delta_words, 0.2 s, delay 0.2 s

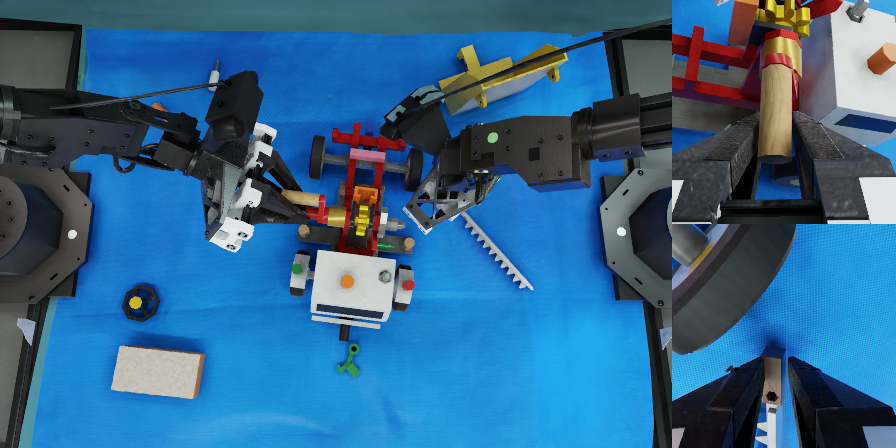R 175 641 193, 11 99 8, 76 -13 63, 12. L -34 525 140, 84 47 -28, -9 -37 -92, 13. Camera 657, 1 97 23, 100 -1 0

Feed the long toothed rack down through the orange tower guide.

R tipaway 0 open 7 L right 0 tipaway 0 close 13
